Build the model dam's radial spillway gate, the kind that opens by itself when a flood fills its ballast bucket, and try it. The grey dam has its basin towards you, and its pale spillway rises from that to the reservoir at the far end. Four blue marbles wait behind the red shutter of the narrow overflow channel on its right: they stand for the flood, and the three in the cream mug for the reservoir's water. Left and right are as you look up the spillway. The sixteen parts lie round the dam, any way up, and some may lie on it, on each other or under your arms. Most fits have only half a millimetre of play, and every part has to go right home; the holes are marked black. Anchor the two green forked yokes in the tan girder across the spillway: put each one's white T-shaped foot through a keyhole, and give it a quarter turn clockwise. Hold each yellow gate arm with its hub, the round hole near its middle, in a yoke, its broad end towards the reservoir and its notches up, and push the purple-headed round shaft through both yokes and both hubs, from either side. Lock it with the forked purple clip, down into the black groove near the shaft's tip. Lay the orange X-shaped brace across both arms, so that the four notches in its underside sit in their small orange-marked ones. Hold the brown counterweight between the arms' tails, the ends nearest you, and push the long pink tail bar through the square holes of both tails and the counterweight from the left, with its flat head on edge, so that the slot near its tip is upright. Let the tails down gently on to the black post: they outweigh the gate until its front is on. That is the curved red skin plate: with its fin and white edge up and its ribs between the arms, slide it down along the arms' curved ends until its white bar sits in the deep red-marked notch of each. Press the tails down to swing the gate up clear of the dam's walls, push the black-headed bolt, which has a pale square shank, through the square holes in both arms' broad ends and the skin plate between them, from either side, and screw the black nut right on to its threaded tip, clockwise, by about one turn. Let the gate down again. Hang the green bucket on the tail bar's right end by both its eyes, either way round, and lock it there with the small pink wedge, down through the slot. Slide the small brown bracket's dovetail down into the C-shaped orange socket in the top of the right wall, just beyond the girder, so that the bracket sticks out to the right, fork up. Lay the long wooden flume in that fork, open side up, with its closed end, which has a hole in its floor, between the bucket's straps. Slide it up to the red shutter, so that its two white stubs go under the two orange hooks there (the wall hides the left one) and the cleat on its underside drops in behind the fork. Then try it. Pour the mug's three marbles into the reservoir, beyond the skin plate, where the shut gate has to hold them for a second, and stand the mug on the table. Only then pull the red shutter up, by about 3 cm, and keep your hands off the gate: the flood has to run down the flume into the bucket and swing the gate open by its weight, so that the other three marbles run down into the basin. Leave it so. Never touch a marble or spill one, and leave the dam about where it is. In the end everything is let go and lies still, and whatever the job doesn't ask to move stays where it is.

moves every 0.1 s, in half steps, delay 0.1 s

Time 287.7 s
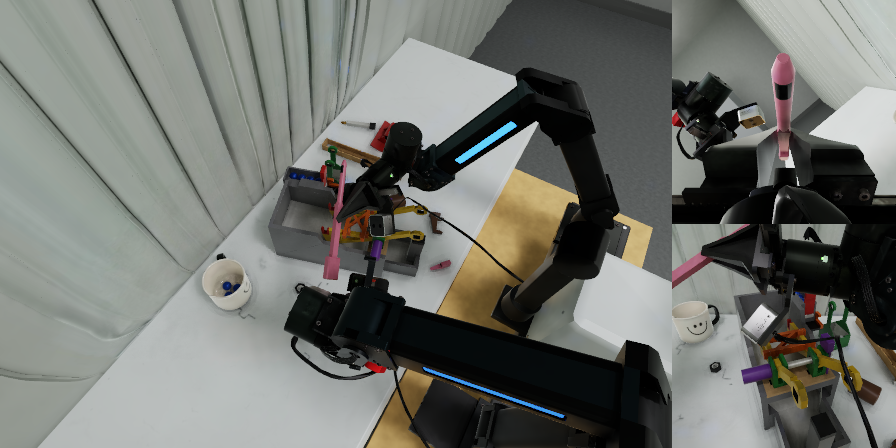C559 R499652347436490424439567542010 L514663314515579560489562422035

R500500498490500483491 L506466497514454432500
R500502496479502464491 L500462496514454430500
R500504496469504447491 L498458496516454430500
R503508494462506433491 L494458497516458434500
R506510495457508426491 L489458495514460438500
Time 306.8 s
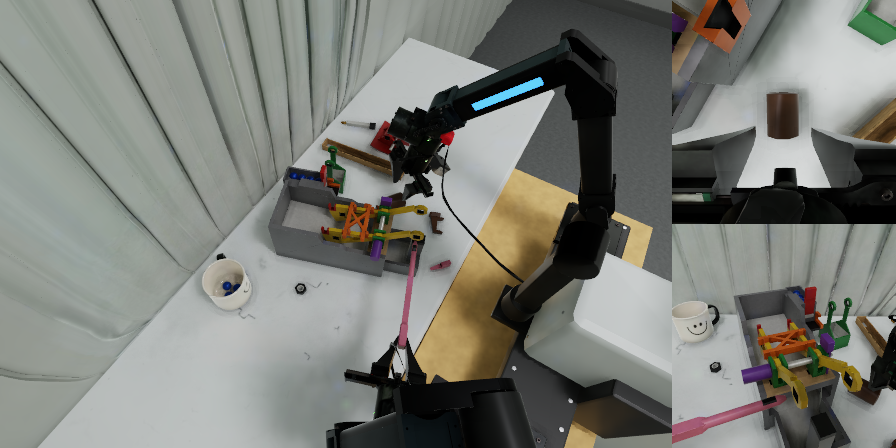C559 R539706400476597492468500595055 L529679301522523595597493479014

R500510498
R496520498
R492530497
R491534495
R491530495
R496520496
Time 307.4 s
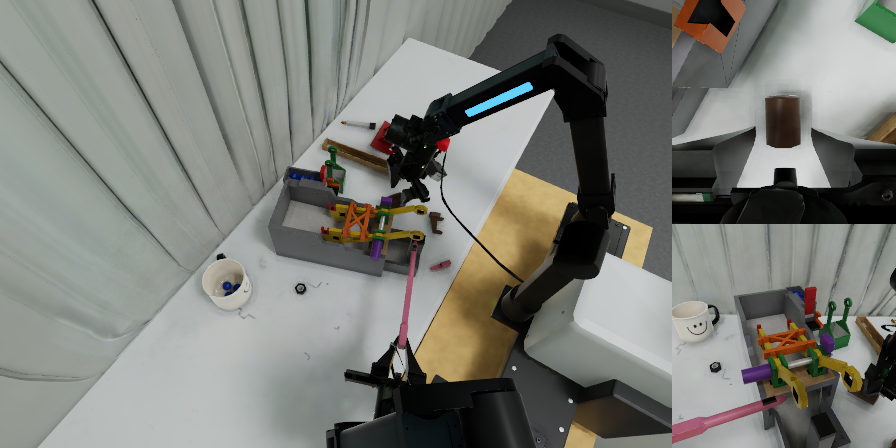C559 R538711400477597491468501595055 L529679301522523595597493479014

R496516496
R496516498
R498518496
R498518498
R498514498
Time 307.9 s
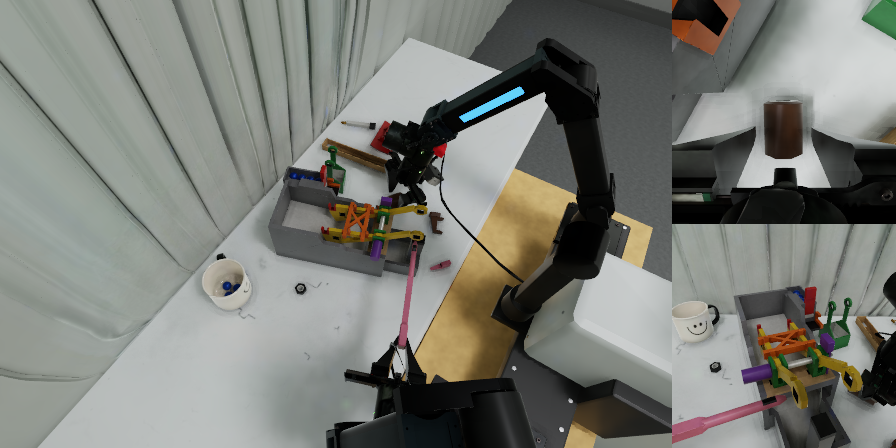C559 R537715399477597491468501595055 L529679301522523595597493479014

R498514498
R498514496
R498510498
R500504498
R500502500500500502460
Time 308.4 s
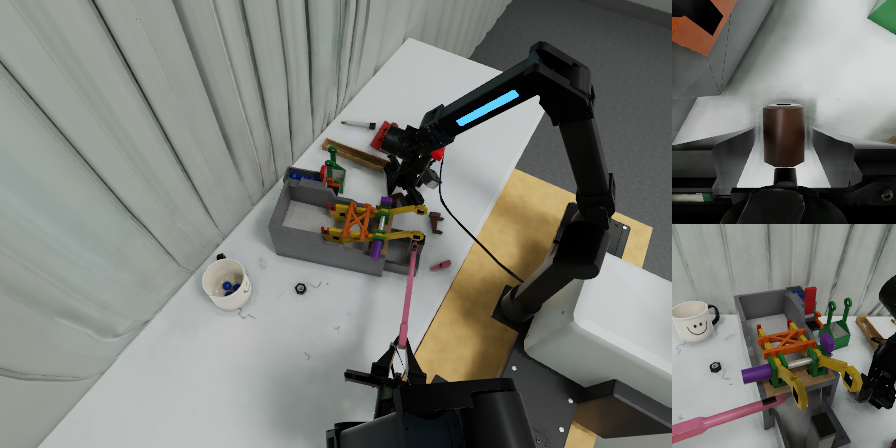C559 R536717399477597491468501595055 L529679301522523595597493479014

R500502500500500502460
R502500500500500500460
R502500500500500500464
R502500500500500500464
R500500500500500500464
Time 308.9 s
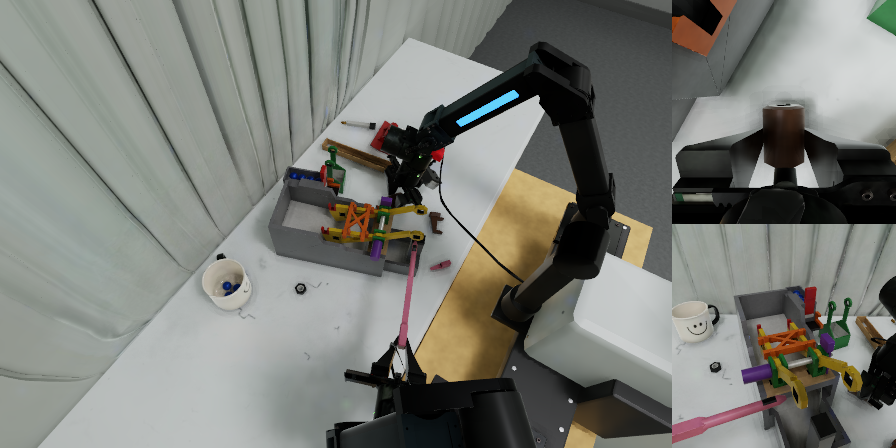C559 R536717399476597491468501595038 L529679301522523595597493479014

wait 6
R500492500
R500484500
R498458500
R492432501500498502490
R484402497502494502490
R481384492500490500490
R487366485500486498490
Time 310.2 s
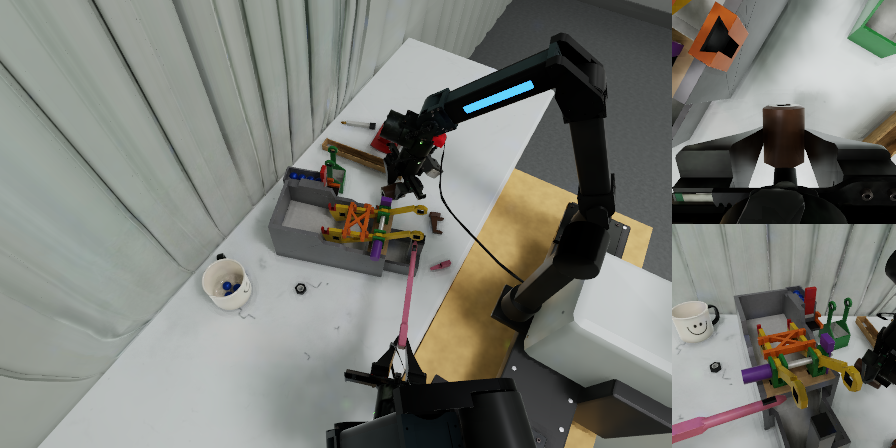C559 R534703399476597491467501594038 L529679301522523595597493479014

R494356480500484498490
R511360469500480496490
R522368460499476494490
R530406437497462492490
R531436417497446492490
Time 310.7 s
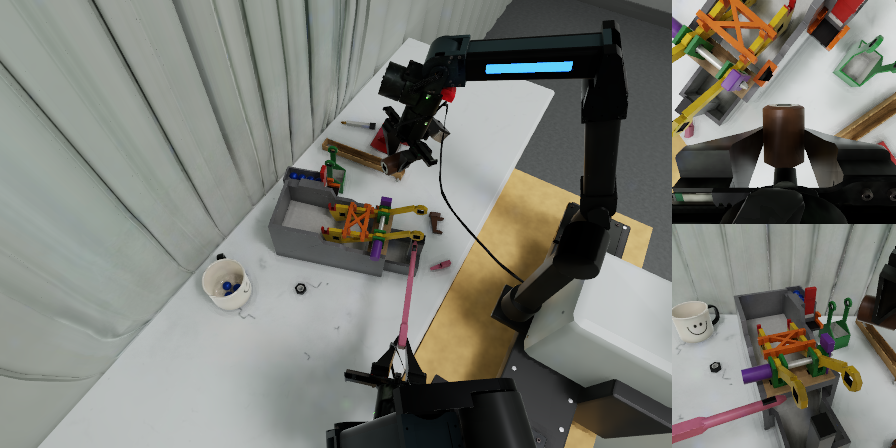C559 R532671394478597489453500588038 L529679301522523595597493479014

R531472397495430492490
R530490389495418494490
R532498391494416497490
R535502400494418497490
R529514427494438499490
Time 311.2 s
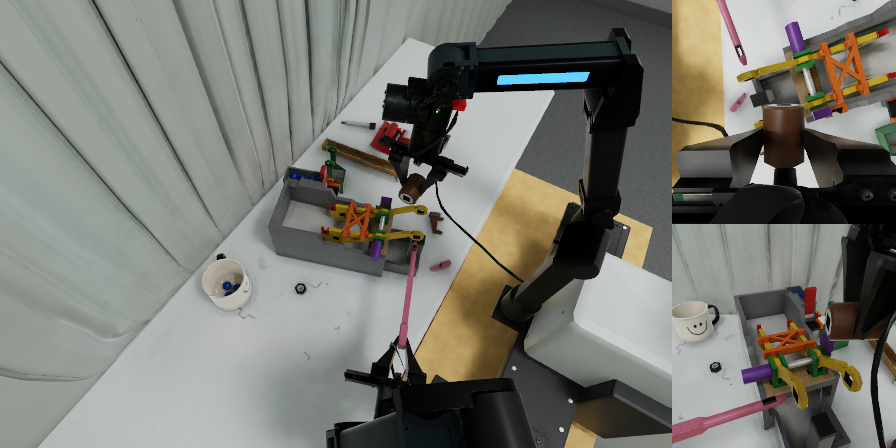C559 R539666369493597477413506548038 L529679301522523595597493479014

R524522450496454498490
R512522477498476500490
R501518492500490502490
R498510498
hold
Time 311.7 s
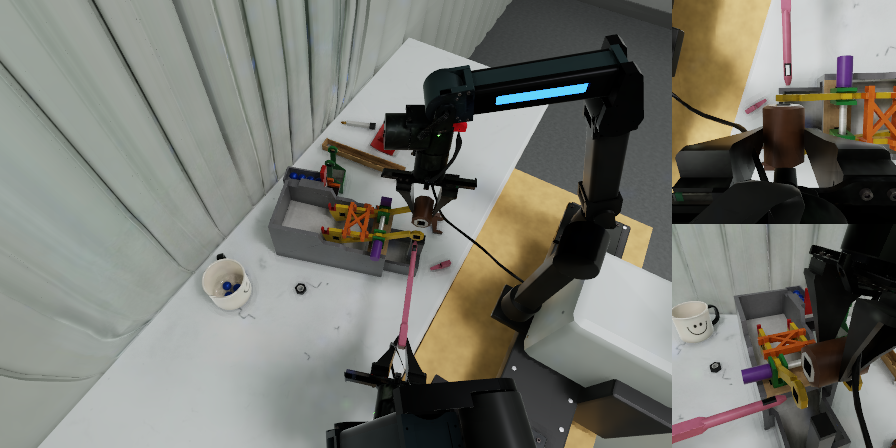C559 R543670361502596473403509525038 L529679301522523595597493479014

hold
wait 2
R500502500
R500506500
R500510500502498500490
R500512500
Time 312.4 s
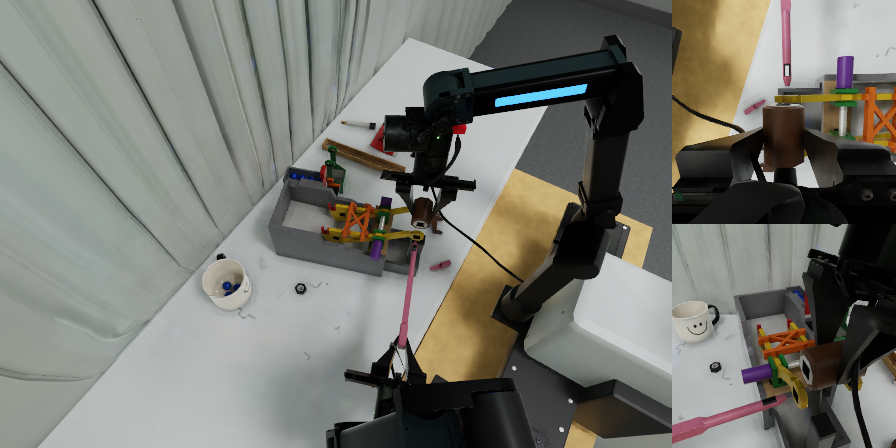C559 R543671360501596473403508524038 L529679301522523595597493479014

R500510502
R498512502
R498514502
R498514502
R498514502
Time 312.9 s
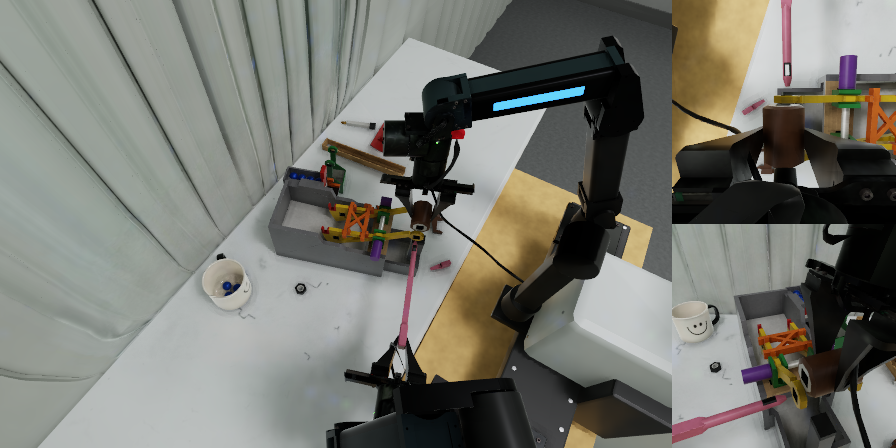C559 R543674360501596473403508523038 L529679301522523595597493479014

R498514502
R500512502
R500514502
R498516504
R498512504
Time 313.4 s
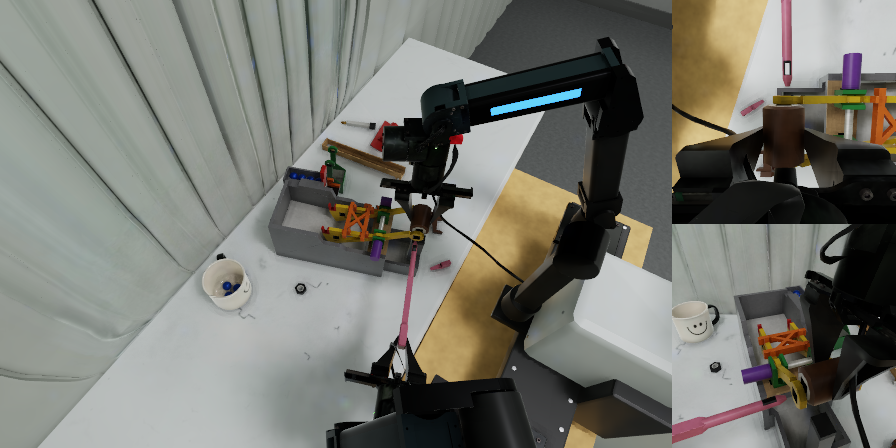C559 R543677360502596473403508523038 L529679301522523595597493479014

R498512504
R498514502
R498512502
R498512502
R500510502
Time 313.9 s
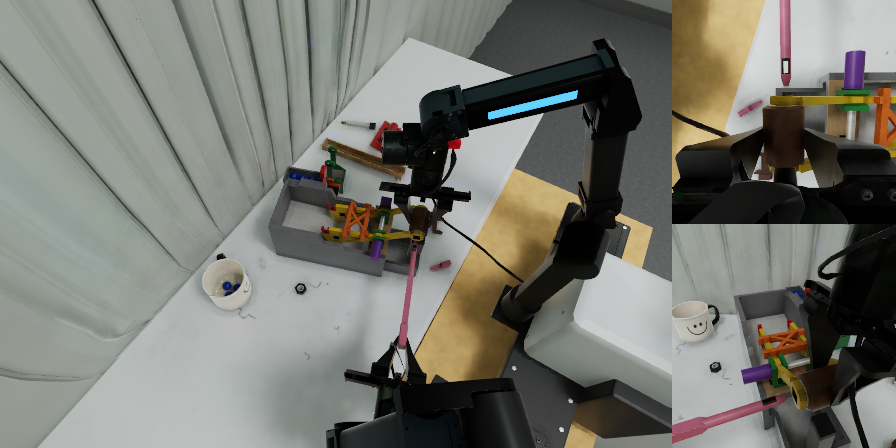C559 R543680360501596473403508523038 L529679301522523595597493479014

R500508502
R498504504
hold
hold
hold
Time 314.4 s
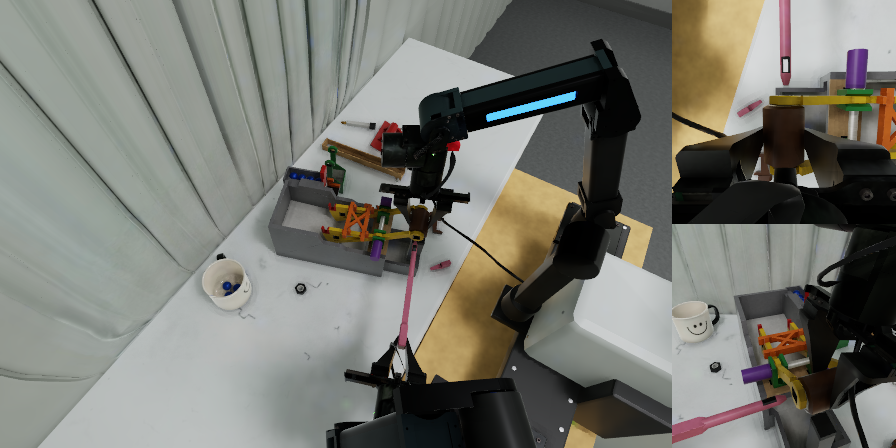C559 R543681360502596473403508523038 L529679301522523595597493479014

hold
L500498502
L500498504498502500490
L500498504
hold
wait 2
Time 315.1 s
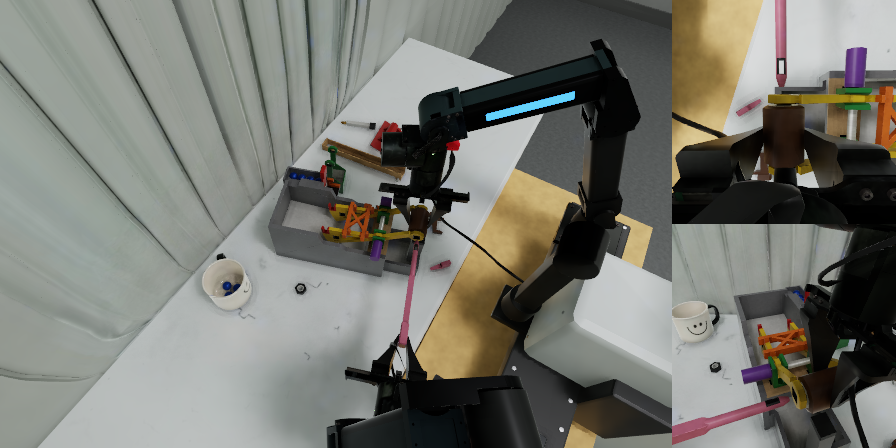C559 R543681361501596474403508523038 L530678302523524594597492478014

hold
L496502500
L494502501
L496500500
hold
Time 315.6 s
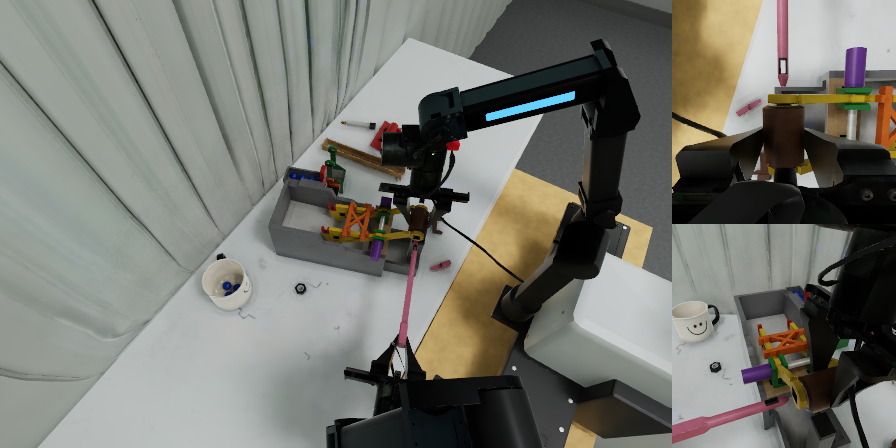C559 R543681361501596474403508523038 L529679302523524594597493478014

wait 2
L498500502
L499500506
L499500508
L501500510
L501500508
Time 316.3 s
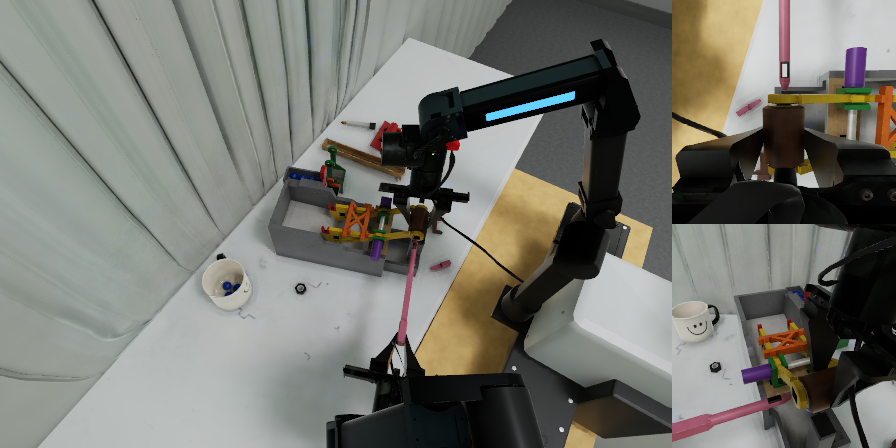C559 R543681361501596474403508523038 L529679303523524594597493478014

L501500508
L501500508
L503500508
L501500506
L501500506
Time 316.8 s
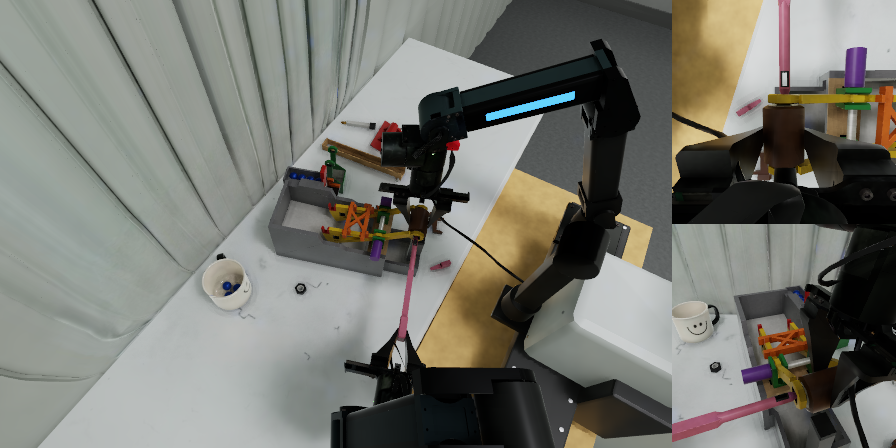C559 R543681361501596474403508523038 L530679305524524594597492478014

L501500508
L501500508
L501500506
L501500506
L501502508
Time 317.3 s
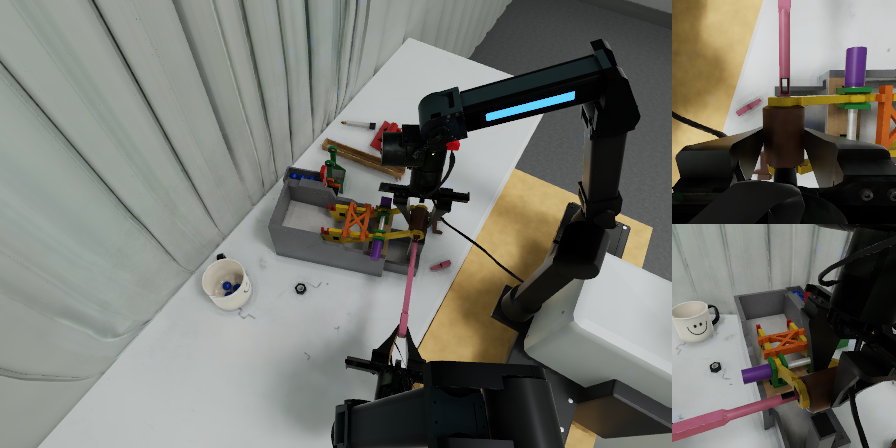C559 R543681361502597474403508523038 L530678307524524594597492478014

L501502508
L501502510
L501500512
L501500514
L501500516
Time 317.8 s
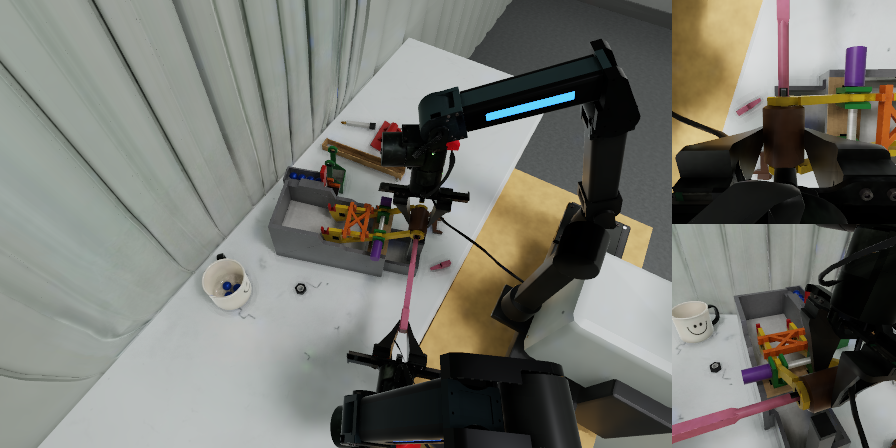C559 R543681361502597474403508524038 L531679309524524594597492478014

L499500512
L499500512
L501500514
R500500496 L499500512
L497500512
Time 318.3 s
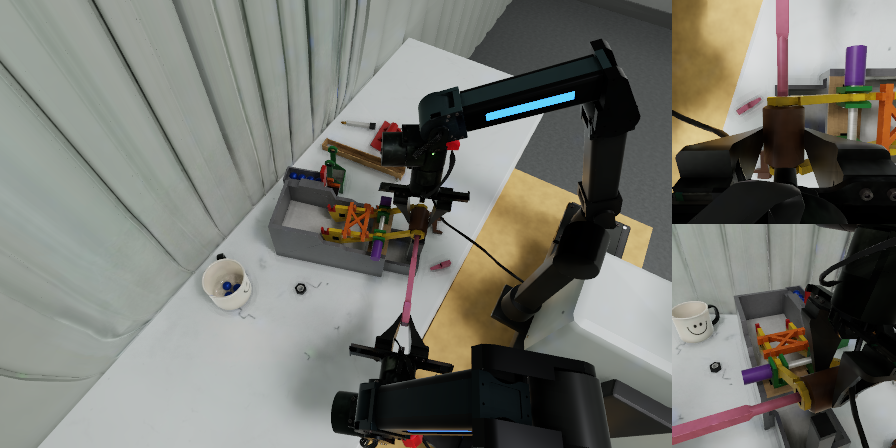C559 R543681361502597474403508523038 L532679312524524594597492478014

L499500514
L499500512
L499500512502500502490
L499500514
L499498512
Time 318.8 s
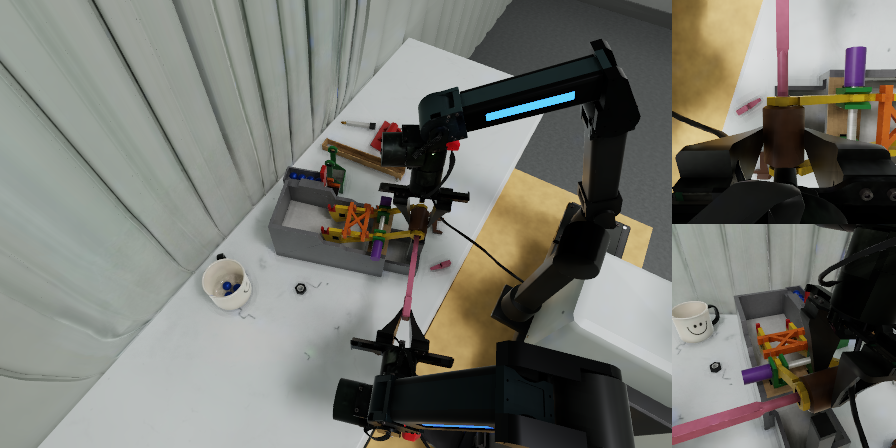C559 R543681361502597474403508523038 L532679314524524594597492478014

L497498512
L499498514
L499498512
L497498512
L499498512
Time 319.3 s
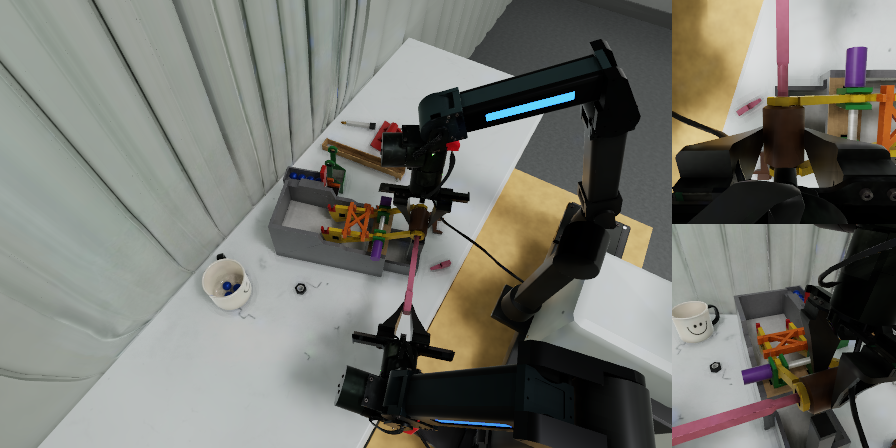C559 R543681361502597474403508523038 L533679317524524594597491478014

L499498514
L497496514
L497496512500502504490
L497498512
L499498514
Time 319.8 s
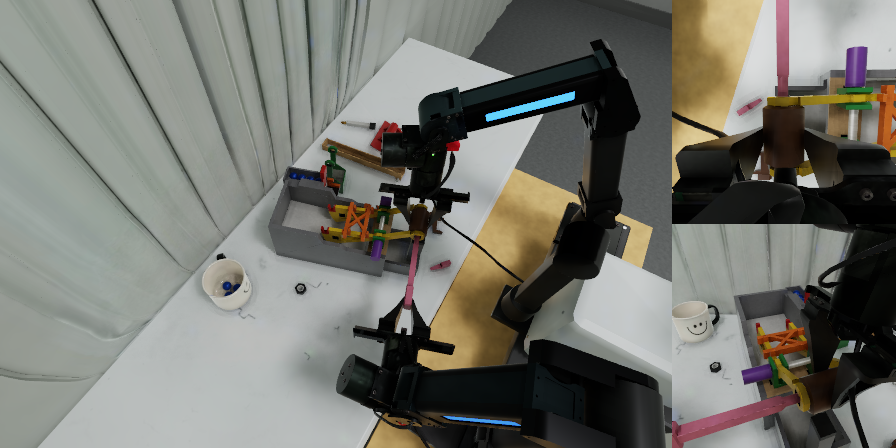C559 R543681361502597474403508523038 L534679320524524594597491477014

L499498514
L499498512
L499498512
L499498514
L499498514
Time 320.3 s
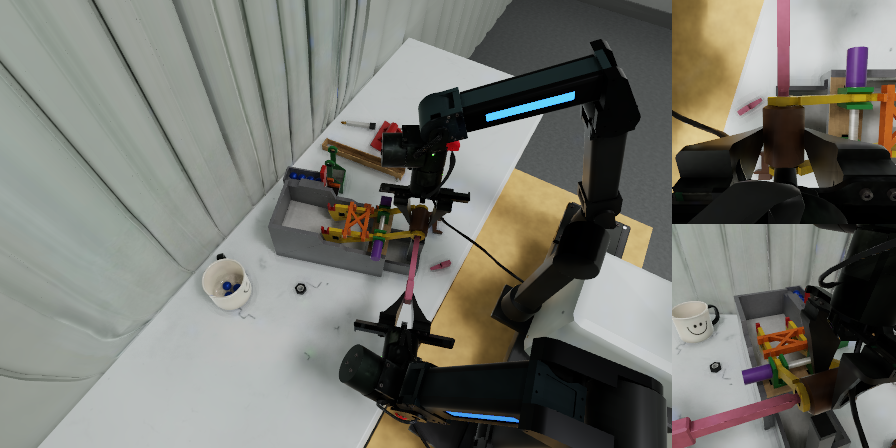C559 R543681361502597474403508523038 L534679322525524594597491477014

L499498512
L499498512
L499498514
L499500514
L499498514
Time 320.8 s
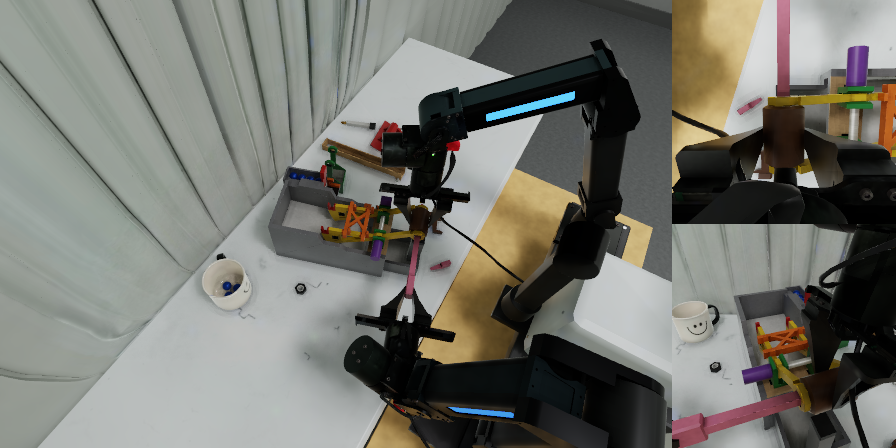C559 R543681361502597475403508523038 L535679325525524594597491477014

R498498496 L500500500500500500490
R498500496 L500500500
hold
hold
hold
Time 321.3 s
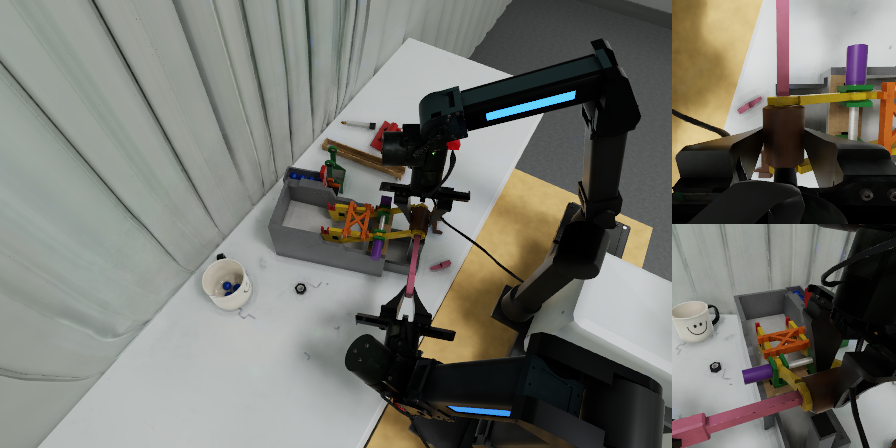C559 R543681361502597475403508524038 L535679325525524594597490477014

L498500502503500506490
L498498502503500510490
L498498504503500512490
L498498504503500510490
L499498506503500508490
L499498508
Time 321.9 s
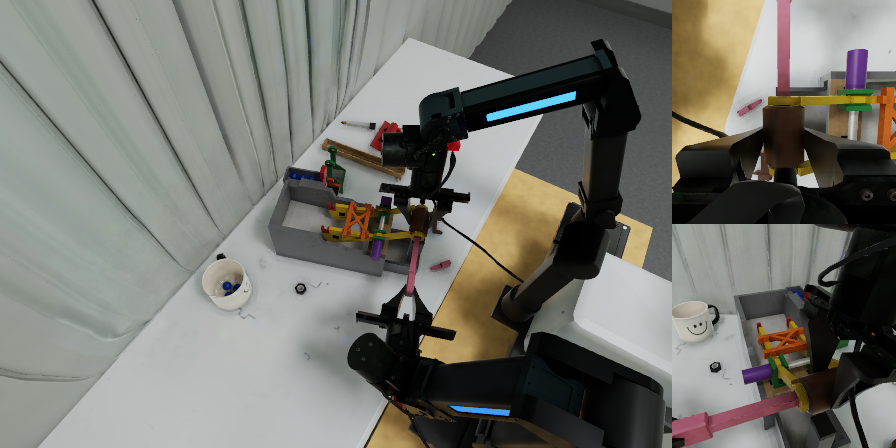C559 R543681360502596474403508523038 L535679326524524594597495477014

L499498508
L499498508
L501498506
L501498506
L501498508
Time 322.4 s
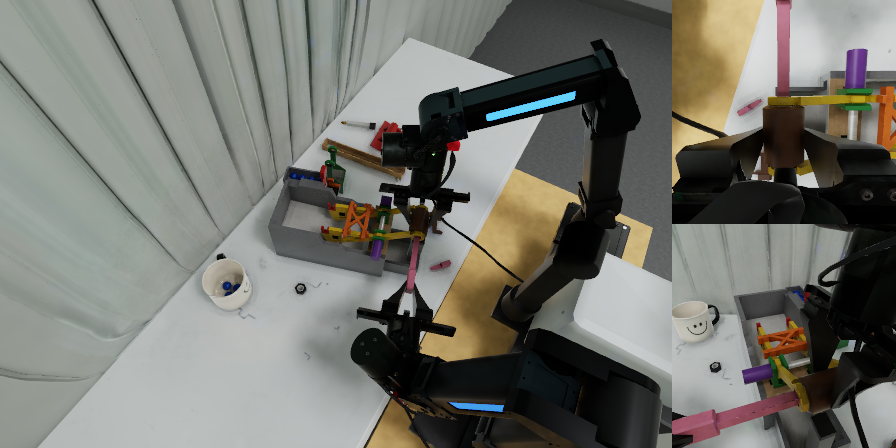C559 R543681360502596474403508523038 L535679328523524594597496477014

L501498508
L501498508
L501498508
L501498512
L501498514
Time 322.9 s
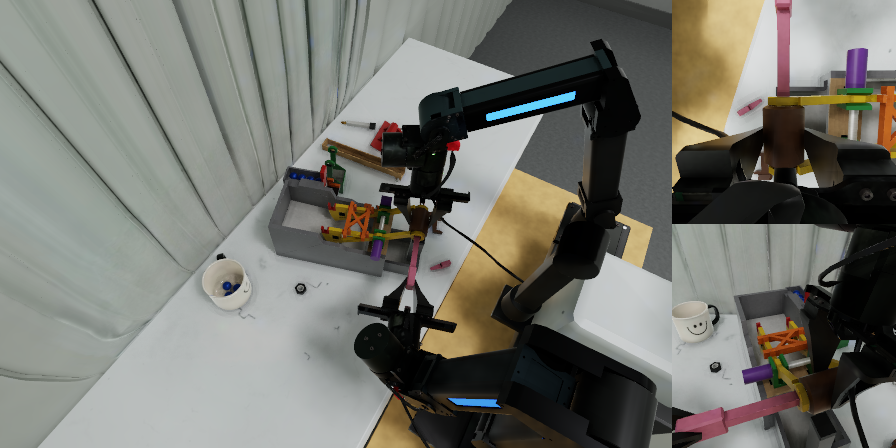C559 R543681361502596474403508523038 L536679330523524594597496477014

L501498514
L501498514
L501498516
L501498516
R498498496 L501496516
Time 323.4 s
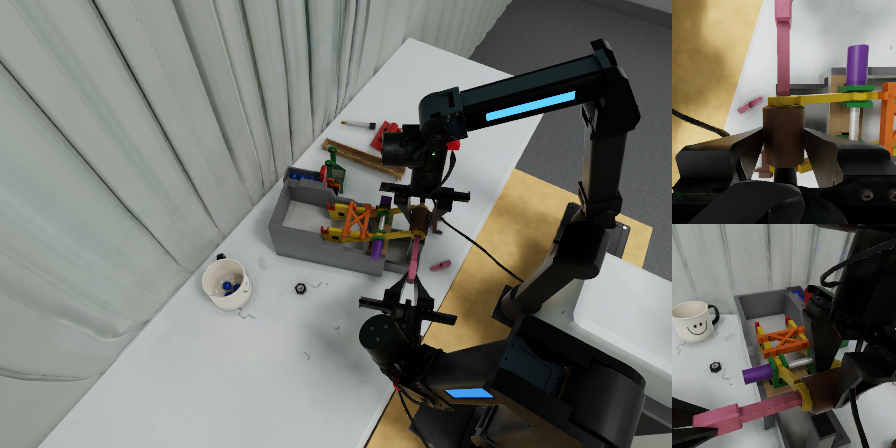C559 R543681361502597475403509524038 L537679333524524594597495477014

R496500496 L502496518
R496500496 L500500500500500500490
R496498496 L500500500
R498498496
hold
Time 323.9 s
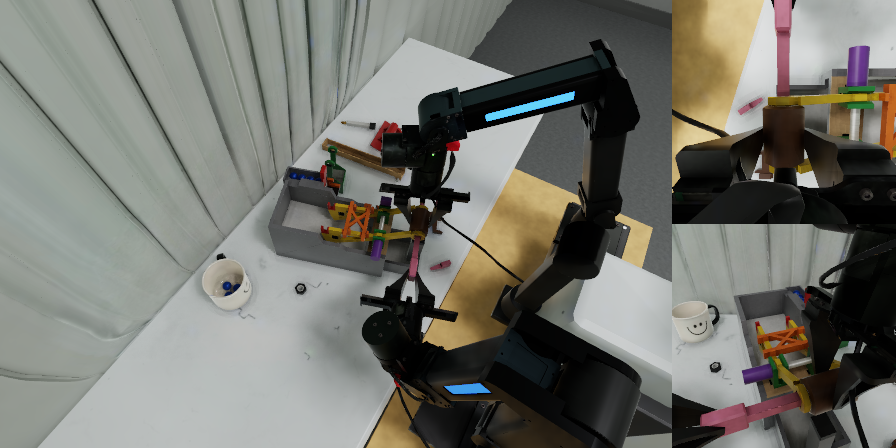C559 R543681361503597474403509523038 L537679334524525594597494477014

hold
hold
hold
L500496502
L498494502
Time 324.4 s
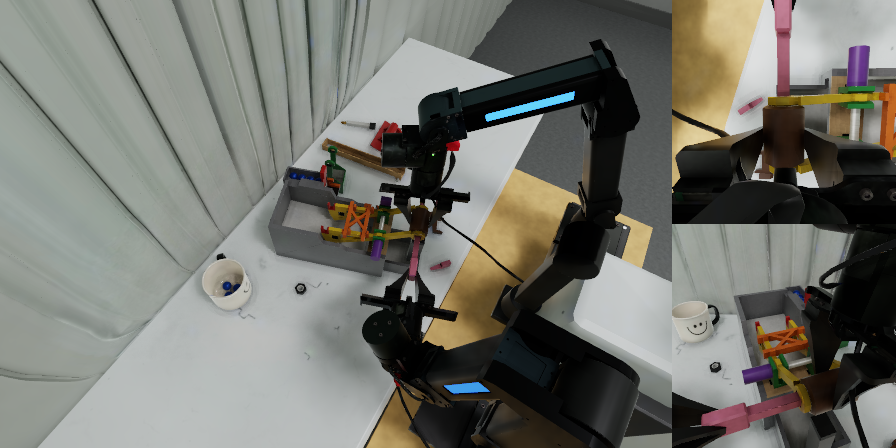C559 R543681361503597474403509523038 L537679334524525594597494477014

L496494502502500504490
L496494502
L496492504
L499492506
L499494510
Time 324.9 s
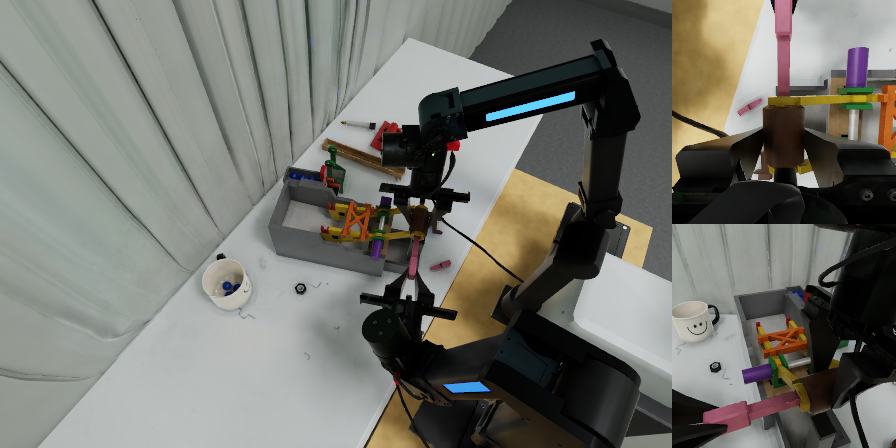C559 R543681361502597474403508523038 L537679335524525594597494477014

L499494510
L499494510
L499494510
L499494510
L499494510
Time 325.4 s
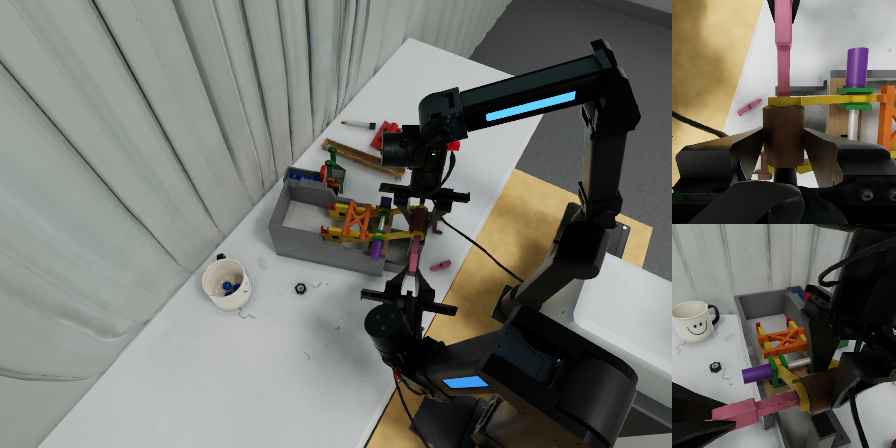C559 R543681361502597474403508523038 L538679337523525594597495477014

L501494512
L501494512
L499494512
L499494512
L499494512
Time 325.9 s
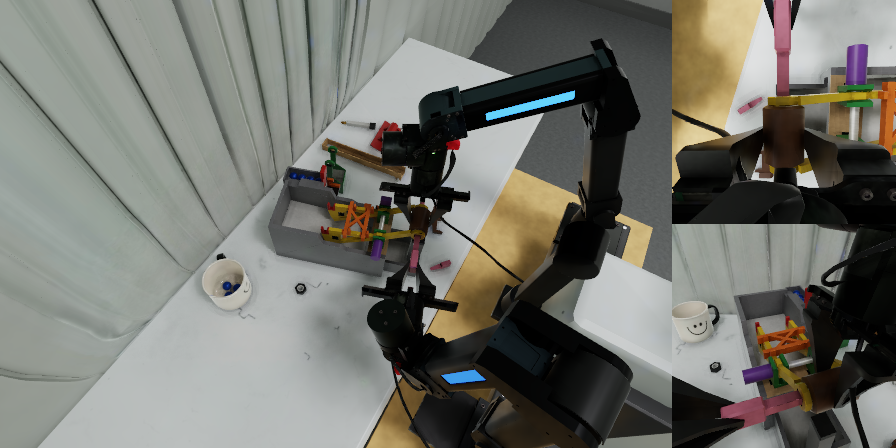C559 R543681361502597474403509524038 L538679339524525594597494477014

L499494512
L499494514
L499494516
L499494516
L499494514
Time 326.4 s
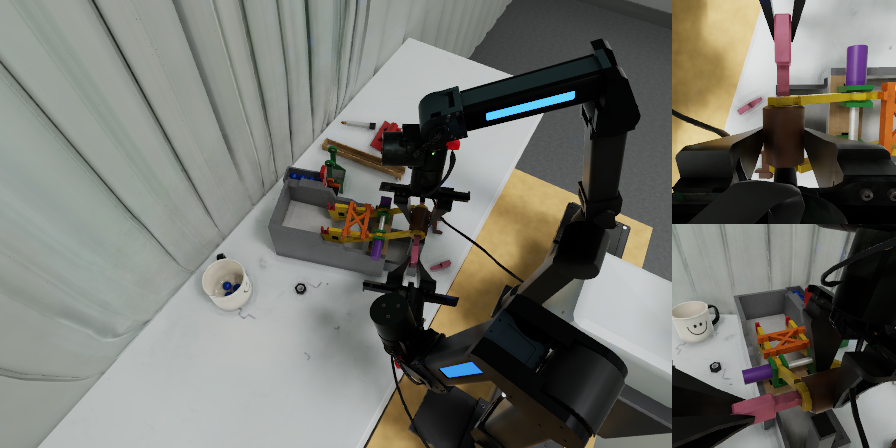C559 R543681361502597474403508524038 L539679341524525594597494477014

L499494514
L501494514
L501494514
L501494514
L501494516
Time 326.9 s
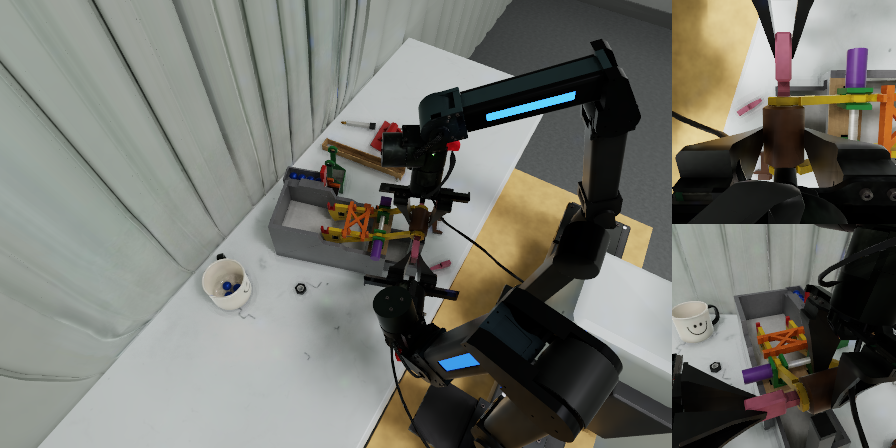C559 R543681361502597474403508523038 L539679344523525594597495477014

L501494516
L501494516
L499494514
L499494510
L499494508
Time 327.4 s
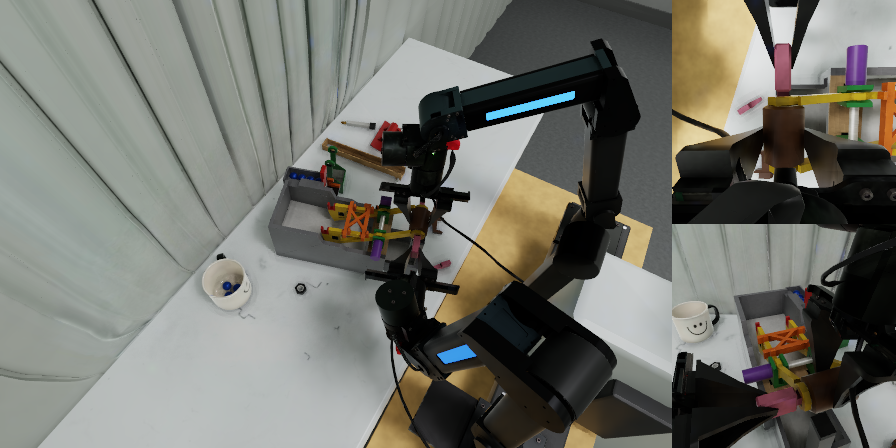C559 R543681361502597474403508524038 L540679347524525594597494477014

L499494506
L498494504
L498494502
L498494502
L498494502
L498494502
L498494502
L498496502
L498496502
L498496502
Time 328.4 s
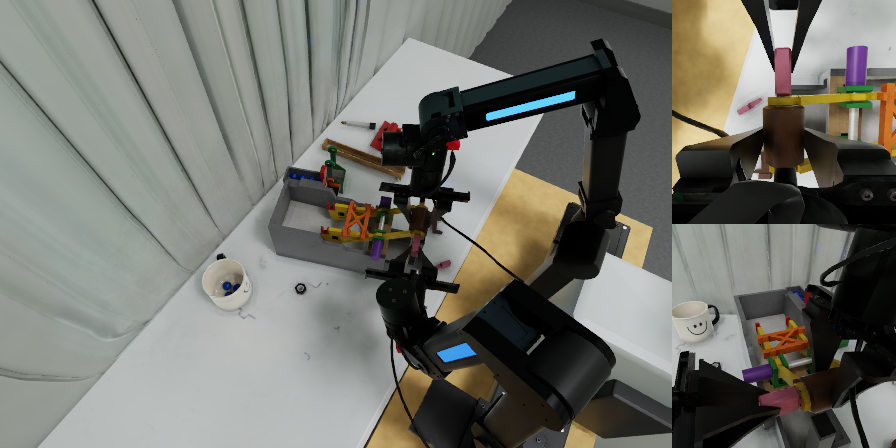C559 R543681361502597474403508524038 L540679347523525594597495477014

L498496502
L498494502
L498496502
L498496502
L498496502
L498496502
L498496502
L498496502
L498496502
L498496502
L498496502
L498496500
L498496500
L498496500
L498496500502502500514
L498496500502502500510
L498498500502500502507
L498508496
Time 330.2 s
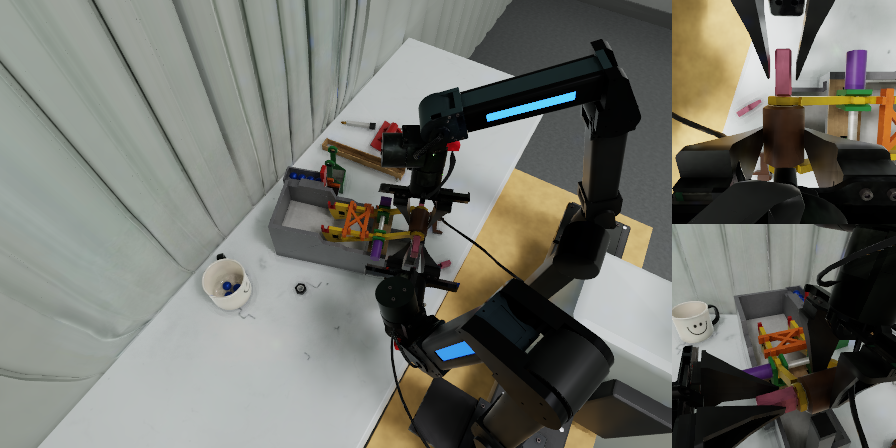C559 R543681360502596474403508523038 L540677348525523594597497475023

L496510496
L495512494496496498500
L495512494494496497500
L497512494494496497500
L497510492496496498500
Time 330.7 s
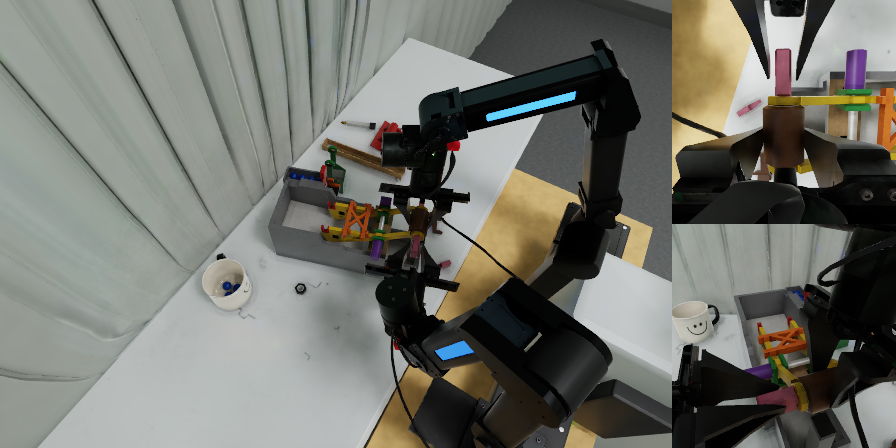C559 R543681360501596474403508523038 L540677348525522594597497475023

L495508492
L490504479
L487502465496496498500
L476500454495494509500
L467498451496492518500
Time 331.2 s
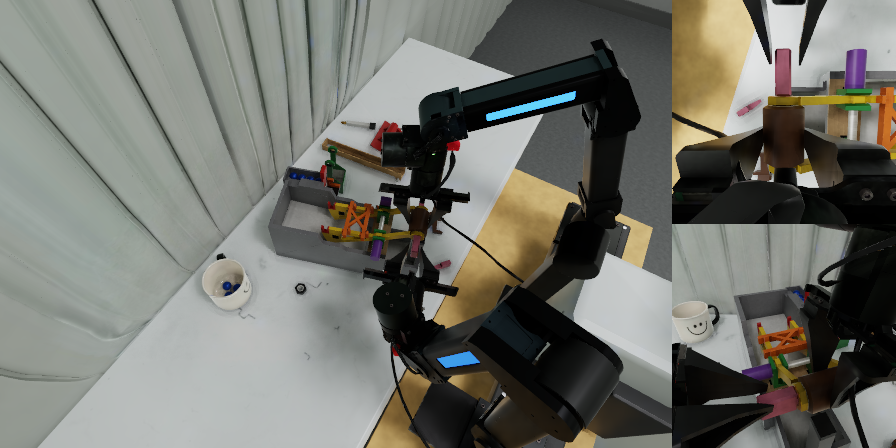C559 R543681360501596474403508523038 L538676345524522595597499476023

L448498459495486539500
L435502468495482553500
L423500471492480567500
L417496471489480575500
L417494465483480576506
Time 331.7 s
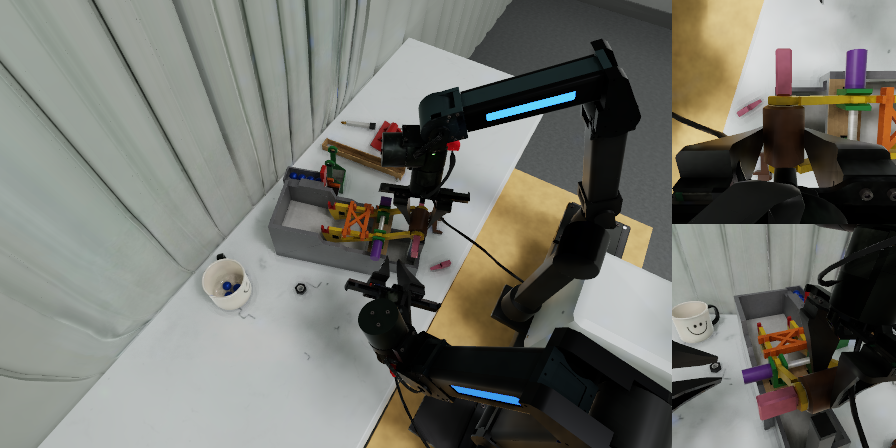C559 R543681360502596474403508523038 L527673338508527596594530484023

L418494461477480576506
L421494453471482575505
L425492447469484573500
L430492440462484572500
L434490436458484572500
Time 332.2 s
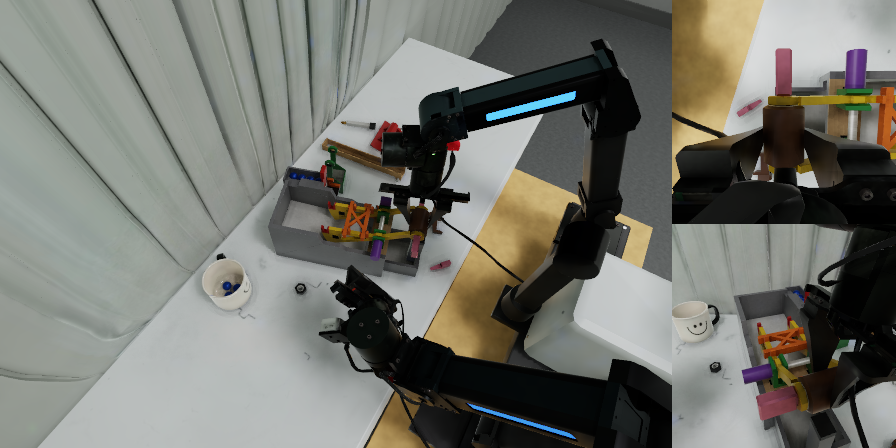C559 R543681360502596474403508523038 L508668328474536589558580485030

L437488429452486569500
L441486425448488565500
L448486418443490561506
L454486416439490558506
L464486411435490554505
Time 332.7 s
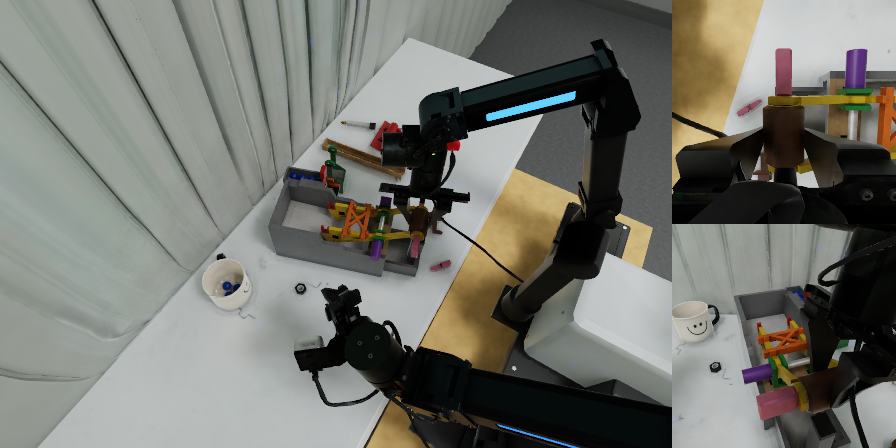C559 R543681360502596474403508523038 L496663315448542575517590461033

L467484407432490552500
L475484404428492547500
L483482401425492541500
L493480398423492535505
L499482398420492529505
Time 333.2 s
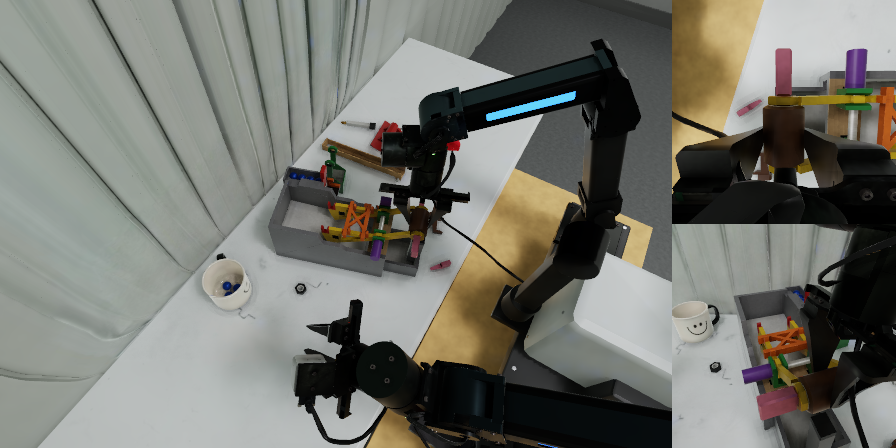C559 R543681361502596474403508523038 L489656293425548546486556419039

L505484403422494523500
L512486409427496517500
L512492431445496511500
L512498451460496506500
L507500469478496500500
